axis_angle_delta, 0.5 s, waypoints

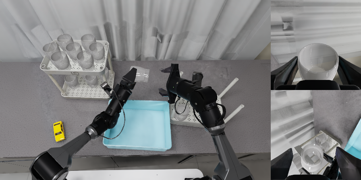R 390 -126 297, 69 40 -60, -66 3 -75, 81. L 435 -14 278, 83 -50 25, -23 9 97, 69. Camera 1 -8 852, 52 -1 -85, -2 -100 0

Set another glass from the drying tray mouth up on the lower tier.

right position: -6.4 -4.9 0.6; rotation: -0.72 -0.37 0.58 63.1; gripper: 8.3
left position: -5.3 12.2 -3.7; rotation: 0.92 -0.23 0.32 38.0; gripper: 5.9
